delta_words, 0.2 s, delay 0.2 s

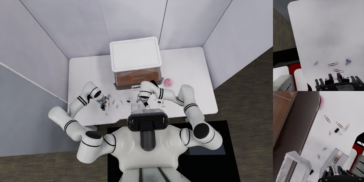R 33 1165 297, 0 100 7, 53 7 -85, 19. L -244 1186 285, 0 100 0, 7 0 100, 19. Camera 1324, -1 95 31, 100 1 0

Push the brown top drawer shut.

R left 4 up 58 away 27 tipaway 6 ccw 47 tipright 5 open 1 L right 0 tipaway 0 open 2
